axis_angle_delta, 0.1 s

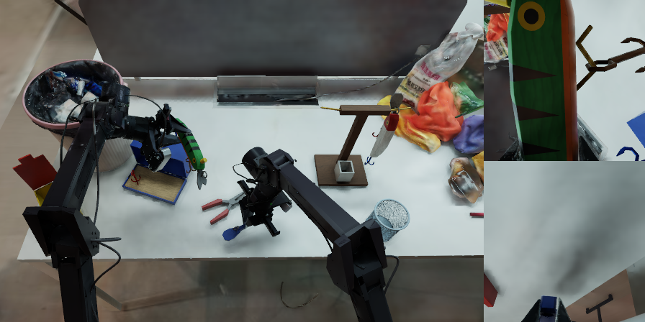R 356 5 57, -20 31 -93, -85 -52 1, 10. L 527 180 208, 29 -80 -53, -13 52 -85, 35. Camera -1 6 867, 57 2 -82, 5 -100 1

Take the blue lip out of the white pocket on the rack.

right position: -0.2 0.0 0.1; rotation: 0.15 0.92 0.37 0.4; gripper: 0.0
left position: 0.0 0.0 0.0; gripper: 0.0
